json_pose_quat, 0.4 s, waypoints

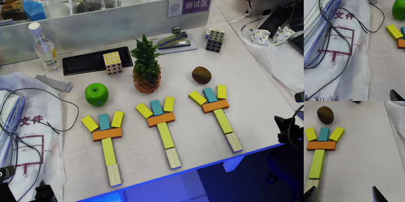R 241 -379 161, 82 1 -57, 0 -100 -1, 60. L 232 284 161, 81 0 -58, 0 -100 0, 87. Camera 3 52 720, 56 -15 -82, -27 -96 0
{"right": {"position": [0.241, -0.379, 0.161], "rotation": [0.007, -0.886, 0.001, -0.463], "gripper": 0.060}, "left": {"position": [0.232, 0.284, 0.161], "rotation": [0.001, 0.889, -0.002, 0.458], "gripper": 0.087}}

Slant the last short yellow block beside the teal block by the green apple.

{"left": {"position": [0.234, 0.284, 0.164], "rotation": [0.000, 0.887, -0.002, 0.461]}}
